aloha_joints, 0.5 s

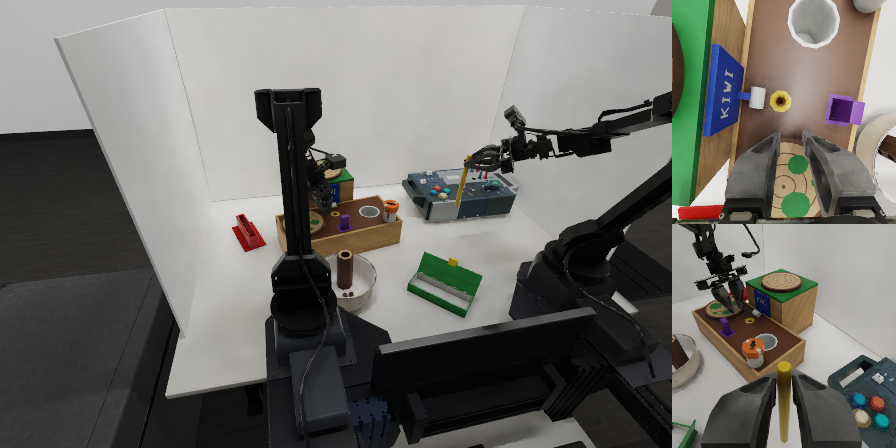R joints -17 -24 55 -103 -60 65, 302 -191 283, 54 73 -42, 81 -59 0, 11. L joints -7 15 21 155 -49 -99, 395 187 131, 7 -33 -94, -96 -28 3, 23. Camera -402 323 664, 79 -17 -59, -21 -98 0
[-0.126, 0.270, 0.362, 2.712, -0.859, -1.727, 0.33, -0.291, -0.418, 0.968, -1.789, -1.054, 1.140, 0.16]

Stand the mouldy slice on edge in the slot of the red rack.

[-0.133, 0.276, 0.342, 2.710, -0.853, -1.729, 0.32, -0.538, -0.326, 0.870, -1.824, -1.151, 1.095, 0.00]
